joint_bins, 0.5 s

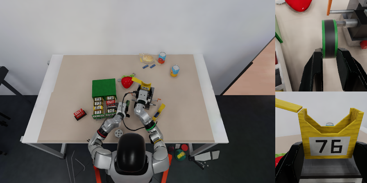R joints -58 -7 23 6 30 32 -54, 450 -57 215, 98 -20 1, -20 -98 1, 62. L joints -36 32 -23 -17 -61 48 34, 377 67 71, 85 -26 -47, -27 -96 4, 17. Camera -108 -15 1107, 51 1 -86, 5 -100 2

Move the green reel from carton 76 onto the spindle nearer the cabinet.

133 129 131 133 124 118 131 178 128 128 128 128 128 128 128 42
